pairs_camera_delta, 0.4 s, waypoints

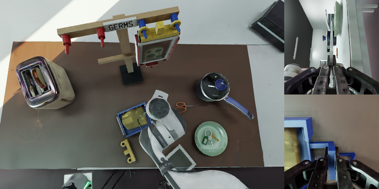R 70 91 736, 3 14 99, 92 -39 3, 13. L 155 462 656, 59 -79 13, -1 15 99, 6. Camera 763, 2 -15 -99

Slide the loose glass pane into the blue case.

R: position x=+2 y=-2 z=-12 grip=-13 | L: position x=+0 y=-1 z=-4 rotation rx=+0.1 ry=+0.0 rz=+0.1 grip=-6
